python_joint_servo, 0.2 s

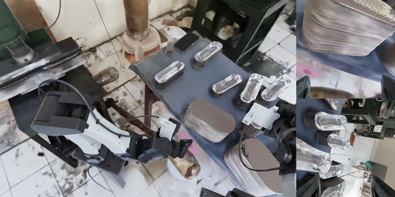R joints -3 47 51 -35 -1 -91, 288 -272 266, 86 -3 -52, 52 -2 86, 59. L joints -76 79 17 31 -35 -48, 171 -25 83, 72 -54 -43, -35 -82 45, 79. Camera -120 1 790, 49 19 -85, 36 -93 0
right.servo_j([-0.046, 0.818, 0.886, -0.606, -0.015, -1.581])
right.gripper.move(0.059)
left.servo_j([-1.324, 1.371, 0.288, 0.541, -0.604, -0.846])
left.gripper.move(0.079)

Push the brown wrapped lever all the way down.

right.gripper.move(0.060)
left.servo_j([-1.339, 1.305, 0.269, 0.399, -0.637, -0.875])
left.gripper.move(0.080)
